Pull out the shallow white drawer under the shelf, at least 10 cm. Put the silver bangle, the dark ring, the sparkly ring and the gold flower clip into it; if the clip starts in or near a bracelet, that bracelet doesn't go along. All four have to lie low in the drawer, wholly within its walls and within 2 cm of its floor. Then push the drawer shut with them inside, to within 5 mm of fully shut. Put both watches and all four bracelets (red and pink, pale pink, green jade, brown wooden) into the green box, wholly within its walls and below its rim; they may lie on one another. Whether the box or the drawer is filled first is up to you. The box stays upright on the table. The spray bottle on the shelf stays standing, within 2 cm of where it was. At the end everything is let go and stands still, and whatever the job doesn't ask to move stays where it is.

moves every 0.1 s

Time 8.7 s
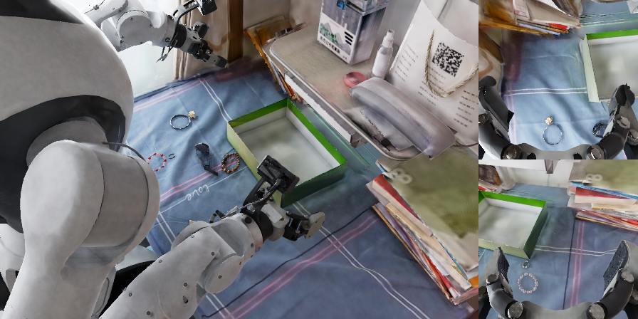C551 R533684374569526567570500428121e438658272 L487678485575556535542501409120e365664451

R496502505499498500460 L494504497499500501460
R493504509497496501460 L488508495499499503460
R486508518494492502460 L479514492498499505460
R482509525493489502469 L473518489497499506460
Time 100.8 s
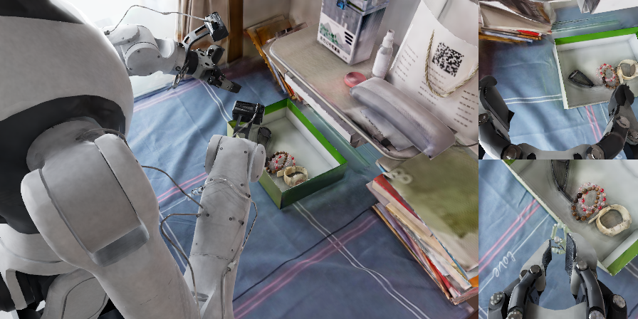C551 R510708422515573567598500478016e485675304 L497683468581550531536500407119e369665452

R514499535506501499490 L489500508499500502500
R516500535506501499490 L492500506
R516501534506501498490 L492499506
R519506531505501498490 L492500506
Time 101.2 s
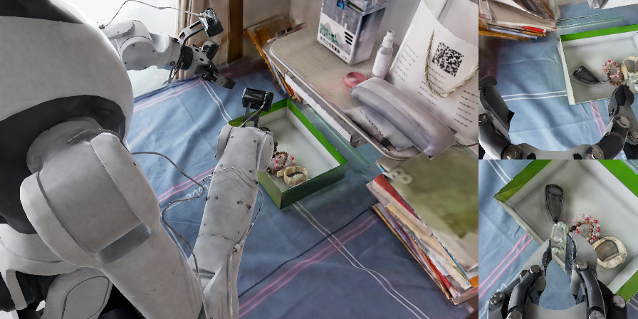C551 R516709435517566573597500477016e486676314 L494683471580551531536500407119e365663453

R519510529504500499490 L492500506500500501500
R522517523 L492500506
R523521518 L492500506499500502500
R515515509 L495501504
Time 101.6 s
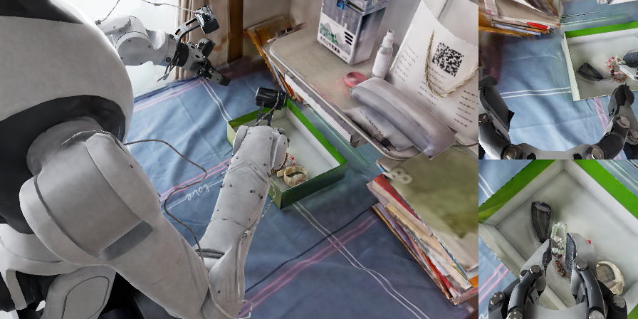C551 R524715444518564575597500477016e489676322 L491682473579553531536500407119e363661454

R509511506499500501490 L495500504
R508512507498500501490 L493501504
R507512506 L495501503
R504509505498500500490 L498501500
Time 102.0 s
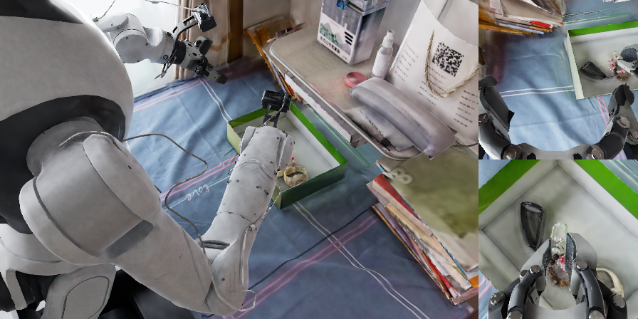C551 R527720446517566573597500476016e490675326 L489682475579553531536500407119e361660454

R503509503497500500490
R502509503497500501490
R501509502496499501490
R501509502495499501490
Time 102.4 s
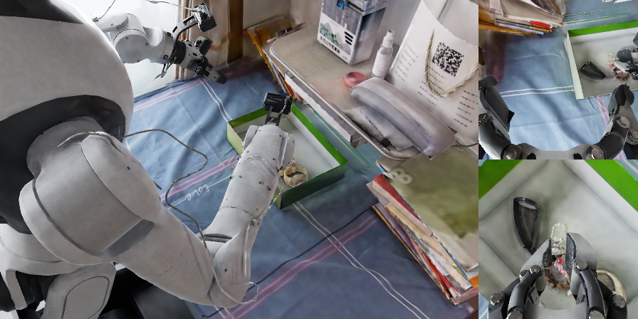C551 R528724446517570569597500477016e491674329 L489682475579553531536500407119e361660454

R500505502497500501490
R499504502497500501490
R499506501495500502490
R500506501495500502490
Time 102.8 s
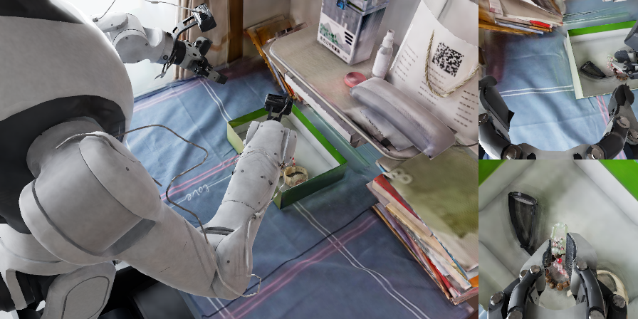C551 R528726446516574565597500477016e492673332 L489682474579553531536500407119e361660454

R499505501495500502490
R498506500494500502490
R498503502496500501490
R499501502499500500517
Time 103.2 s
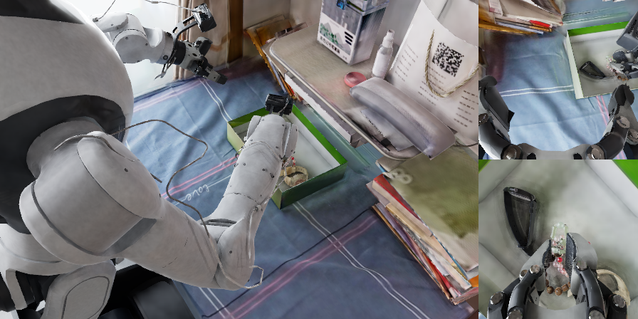C551 R528728446514579560597500476017e492672335 L489682474579553531536500407119e361660454

R499500501500500500517
R500500500500500500515
hold
hold
